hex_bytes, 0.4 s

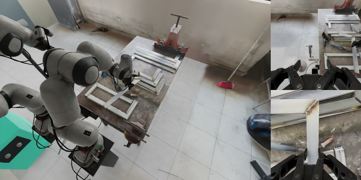R -70 885 636, -2 100 -1, 72 0 -69, 40. L -550 559 708, 25 86 44, 87 0 -49, 89. Camera 971, 0 83 56, 100 0 0

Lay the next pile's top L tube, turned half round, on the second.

7096F481B7F77F5442AAE800800800800800800000
